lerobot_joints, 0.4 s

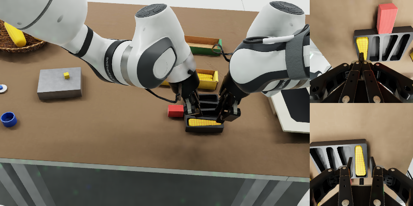R joints 33 -30 -10 -166 9 139 110, 302 -211 69, 0 18 -98, -100 3 0, 36. L joints -35 11 -27 -128 -29 156 -119, 304 -150 67, -4 -41 -91, 100 -6 -1, 0. Camera -246 -17 721, 66 -1 -75, 3 -100 4
{"right_j1.pos": 32.9, "right_j2.pos": -29.8, "right_j3.pos": -9.7, "right_j4.pos": -165.6, "right_j5.pos": 9.3, "right_j6.pos": 139.5, "right_j7.pos": 110.5, "right_grip.pos": 41, "left_j1.pos": -35.0, "left_j2.pos": 10.7, "left_j3.pos": -27.1, "left_j4.pos": -128.2, "left_j5.pos": -28.9, "left_j6.pos": 155.5, "left_j7.pos": -119.2, "left_grip.pos": 0}

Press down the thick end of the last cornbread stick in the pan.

{"right_j1.pos": 32.4, "right_j2.pos": -29.1, "right_j3.pos": -9.1, "right_j4.pos": -165.6, "right_j5.pos": 9.4, "right_j6.pos": 140.1, "right_j7.pos": 110.6, "right_grip.pos": 41, "left_j1.pos": -34.2, "left_j2.pos": 9.4, "left_j3.pos": -27.7, "left_j4.pos": -130.6, "left_j5.pos": -31.6, "left_j6.pos": 157.6, "left_j7.pos": -117.3, "left_grip.pos": 0}
